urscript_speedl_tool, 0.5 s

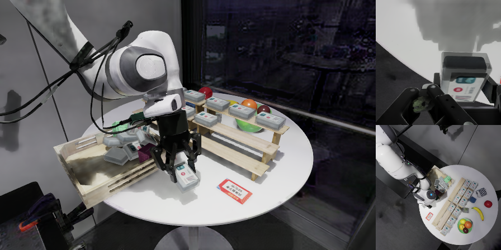R -17 377 415, 17 94 -30, 82 3 57, 52. Camera 453, -1 49 87, 100 1 0

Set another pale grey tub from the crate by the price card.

speedl(in_tool([0.014, 0.001, 0.055, -0.01, -0.03, 0.08]), a=5)
rq_move(217)
